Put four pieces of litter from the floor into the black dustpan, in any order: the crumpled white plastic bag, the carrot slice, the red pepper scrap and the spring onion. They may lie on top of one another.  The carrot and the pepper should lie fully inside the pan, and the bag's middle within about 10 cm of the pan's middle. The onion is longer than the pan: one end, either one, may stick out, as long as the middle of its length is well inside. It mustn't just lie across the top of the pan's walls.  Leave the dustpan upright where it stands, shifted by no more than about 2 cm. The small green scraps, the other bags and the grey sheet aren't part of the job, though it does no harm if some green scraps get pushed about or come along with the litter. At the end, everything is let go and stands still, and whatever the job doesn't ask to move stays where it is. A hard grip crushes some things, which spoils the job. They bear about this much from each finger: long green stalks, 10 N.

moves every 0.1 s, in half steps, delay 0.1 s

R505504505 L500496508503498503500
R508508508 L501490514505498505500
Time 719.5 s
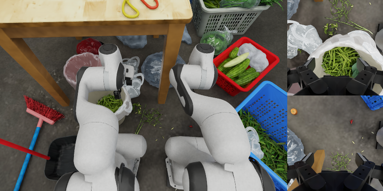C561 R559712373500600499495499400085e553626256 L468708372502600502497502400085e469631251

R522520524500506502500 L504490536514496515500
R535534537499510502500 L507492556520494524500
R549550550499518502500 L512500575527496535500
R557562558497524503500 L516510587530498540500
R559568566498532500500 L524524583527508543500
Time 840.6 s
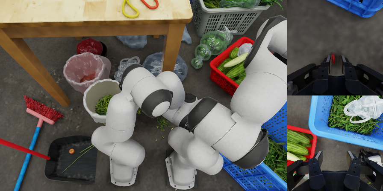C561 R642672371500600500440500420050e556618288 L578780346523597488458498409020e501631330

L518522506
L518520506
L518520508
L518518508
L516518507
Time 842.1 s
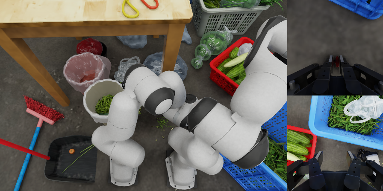C561 R642672371500600500440500420050e556618288 L580783348525596488459500409012e504634333

L497504495
L497504495
L497504495
L497504495
L497504495
L495504495
L495504495
L495504495
L497504495
L495504495
L497504495
L495504495
L489472496
L483440498
L456430504497498503490
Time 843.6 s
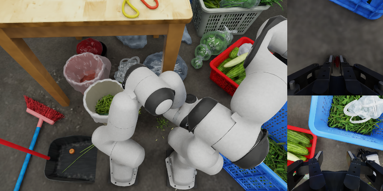C561 R642672371500600500440500420050e556618288 L580782347525596488459499409012e503633332

L427422513495494503490
L423438514
L400456513499498504490
L391470509497498507490
L381476508497498507490
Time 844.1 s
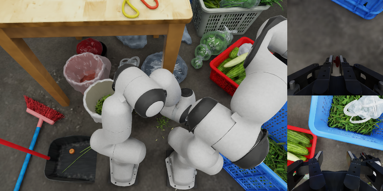C561 R642672371500600500440500420050e556618288 L575774351526596487464497407012e495628328

L373478511496496507490
L371476512497496507490
L371476512497494507490
L373472510496494507490
L374470507496492507490
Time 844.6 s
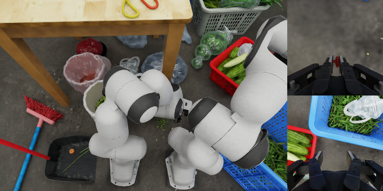C561 R642672371500600500440500420050e556618288 L556772355525595483470491405012e488623320

L374468507496490507490
L402472503497494507490
L404466502497492507490
L403458500495490505490
L393452501493486506490
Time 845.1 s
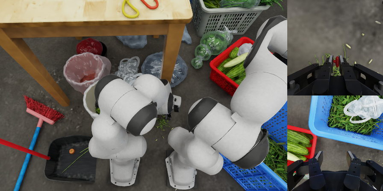C561 R642672371500600500440500420050e556618288 L541769358523595481478486404012e485620309

L407458499495488505490
L403442496493484506490
L397430491492480508490
L386402488488470511490
L377380486485464516490
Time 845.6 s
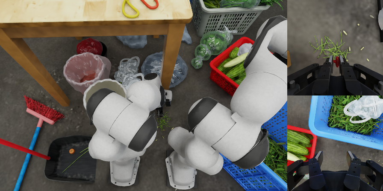C561 R642672371500600500440500420050e556618288 L527761360523594476489478403012e484619295

L381362477484458518490
L390352468484454520490
L401346462487452522490
L409346456487452524490
L411352447489452523490
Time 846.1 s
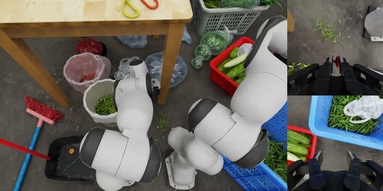C561 R642672371500600500440500420050e556618288 L508737359521593470517466407012e485623271

L412358441489450523490
L411380437493452522490
L412398432495454522490
L416428430498460519490
L419448429502466516490
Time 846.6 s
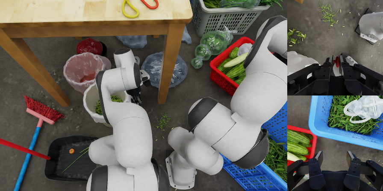C561 R642672371500600500440500420050e556618288 L491713351517594470547465419012e491633254

L423462428503470514490
L445478439502478510490
L446492437504480507490
L441502432504482507490
L431506426506480507490
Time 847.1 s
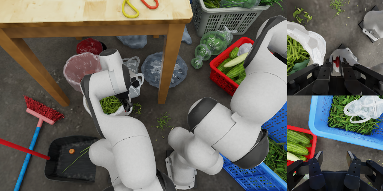C561 R642672371500600500440500420050e556618288 L477706344514595474562471427012e497641246

L426512423507482504490
L426516423509486502490
L428520422511490502490
L431524424510498498490
L433528423509502496490
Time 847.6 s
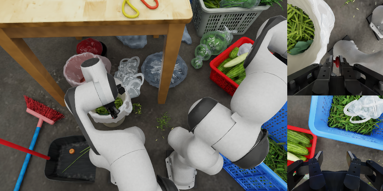C561 R642672371500600500440500420050e556618288 L461706334513597478572476435012e501648241

L434530427509506494490
L436532429508510492490
L437536433508512492490
L438538437508514492490
L439544441508516492490
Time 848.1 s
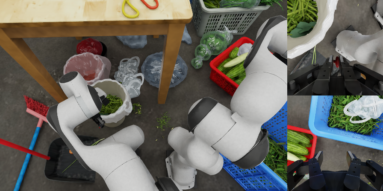C561 R642672371500600500440500420050e556618288 L445709323515597481571476434012e505652239

L440548444510516491490
L442550446508516490490
L444556447508514490490
L447560449508512492490
L449564448508510492490e503486514
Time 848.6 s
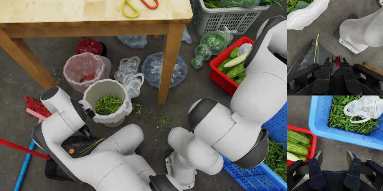C561 R642672371500600500440500420050e556618288 L431716313517597484567477429012e505651240

L453568449506508492490e503486514
L456570451507506494490
L458570452507506494490
L460572454509504496490
L462574453509502496490
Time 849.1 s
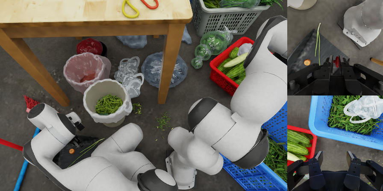C561 R642672371500600500440500420050e556618288 L419727304519597487566478429012e503647242

L465576455509502496490
L467578456507502496490
L469580458507500496490
L470580460507500496490e460464522
L472582461507500496490e449462520
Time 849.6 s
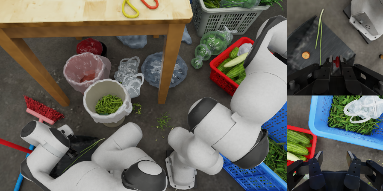C561 R642672371500600500440500420050e556618288 L410738296519598492569481430012e499641246

L470582462507500496490
L469580466507500496490
L471582474505502497490
L475586479503502497490
L479590482
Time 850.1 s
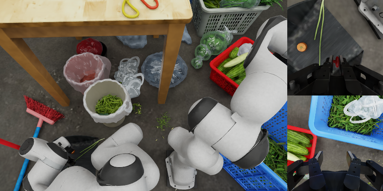C561 R642672371500600500440500420050e556618288 L403754287519598497573484434012e488635249

L489564490501506496490
L495560495501508496490e421476529
L498556500501508498490e426482526
L501556506503508497490
L506550509503508497490
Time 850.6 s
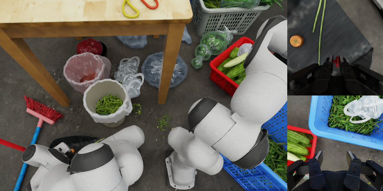C561 R642672371500600500440500420050e556618288 L399768284519598497574483435012e471629256

L507542511503508497490
L507534511503508497490
L509528512503508497490
L511524514505506497490
L512524518505506497490e481510488
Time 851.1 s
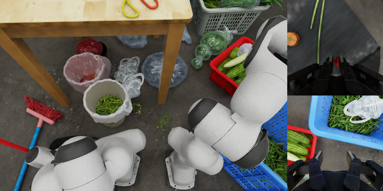C561 R642672371500600500440500420050e556618288 L398775283519598496574483435012e461627260

L515524519508506498490e481512482
L516524523508506498490
L517520527507504496490
L517514527507502496490
L515508527505502497490
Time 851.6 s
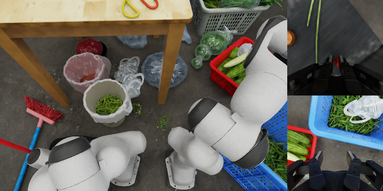C561 R642672371500600500440500420050e556618288 L398779281519598495573483434012e457628260

L515506527505502497490
L515506527505502497490
L517506527507502496518
L516506525507500496518e504510481
L516504523505500497518
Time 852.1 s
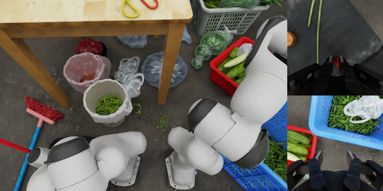C561 R642672371500600500440500420050e556618288 L398779282519598495572483433016e456628259

L512504518506500499510
L509502512
L504500507
hold
hold
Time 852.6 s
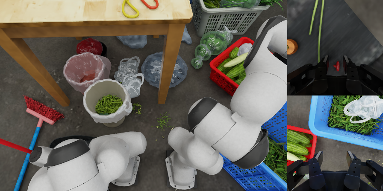C561 R642672371500600500440500420050e556618288 L400780285520598498572484432030e456629258

L501498494
L501498494
L499498496
hold
hold
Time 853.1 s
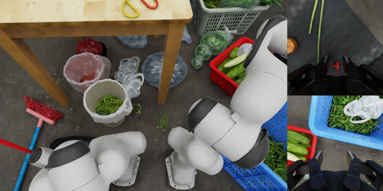C561 R642672371500600500440500420050e556618288 L400780285520598498572484433030e457629257

hold
hold
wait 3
L501498498
hold
L500480500
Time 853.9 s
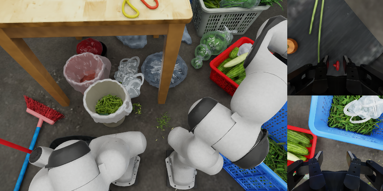C561 R642672371500600500440500420050e556618288 L399779285520598498572484432030e457629257

L502466501
L504442507500498500500
L510426516
L518406533500494500500
L525392552500490502500
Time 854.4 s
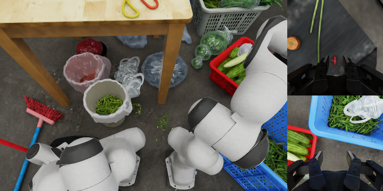C561 R642672371500600500440500420050e556618288 L399771284520598493572481433030e467628258

L534378574497486507500
L540370589496482509500
L548370600496480511500
L553372605496480511500
L558380606496480511500
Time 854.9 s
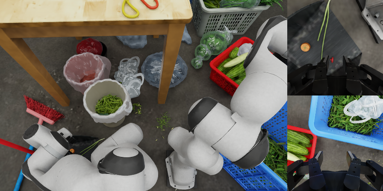C561 R642672371500600500440500420050e556618288 L404748295516598487578479441030e488633252

L559386603496480509500
L563394602498480509500
L563398602499482506500e501532463
L561402601501482506500
L561404601501482506500
